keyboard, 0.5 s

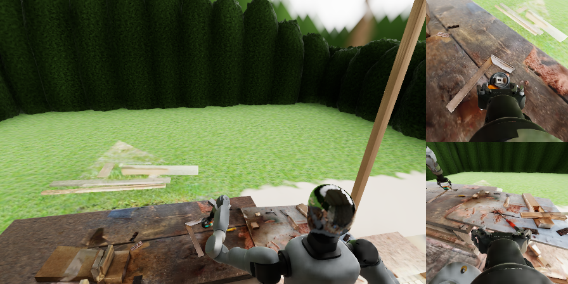R 725 1172 953, -36 59 72, 91 3 42, 102. L -56 1220 1224, -43 87 25, 52 1 85, 77. Camera 1299, 0 39 92, 100 0 0

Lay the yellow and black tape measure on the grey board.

L> d61 f1 s10 e8 x42
